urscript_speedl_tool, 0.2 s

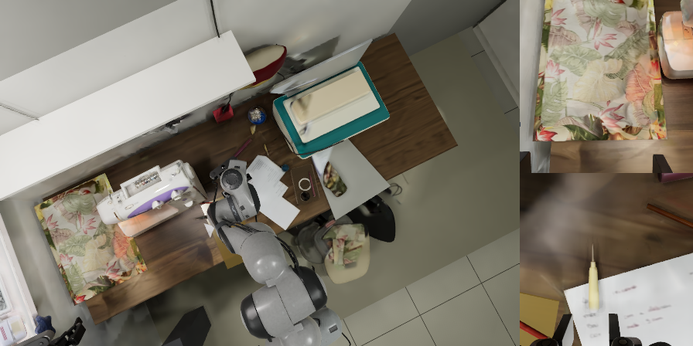R -89 1429 99, -1 100 0, 80 0 59, 30. L -603 1106 -357, -17 90 41, 91 -1 41, 88. Camera 1489, 0 99 11, 100 0 0

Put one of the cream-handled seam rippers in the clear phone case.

speedl(in_tool([0.054, 0.002, 0.076, 0.00, 0.00, 0.00]), a=5) # right
rq_move(169) # right
speedl(in_tool([0.000, 0.000, 0.000, 0.00, 0.00, 0.00]), a=5) # left
rq_move(0) # left
